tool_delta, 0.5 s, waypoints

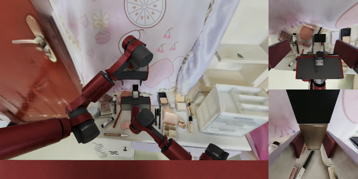R 10 624 501, 1 35 94, 100 -1 0, 33. L -12 516 487, 1 97 25, 100 0 -2, 92. Base. Head 0 50. Camera 708, 0 76 65, 100 0 0

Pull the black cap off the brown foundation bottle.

R500500500500500500467 L503516509502500498500 B500500500 E500500
